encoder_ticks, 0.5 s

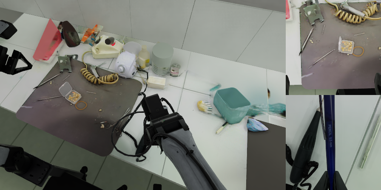R joints 42 101 78 -57 4 19, 276 -106 99, 18 7 -98, 38 -92 1, 7. L joints 13 77 98 -84 5 12, 275 386 307, 47 1 -88, -1 -100 -2, 98. Camera 101 -119 720, 45 18 -88, 38 -93 0
2524,3197,2934,1401,2092,2265,7,2191,2923,3168,1091,2106,2183,98

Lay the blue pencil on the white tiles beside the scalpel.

2412,3122,2840,1441,2106,2295,3,2191,2923,3168,1091,2106,2183,98
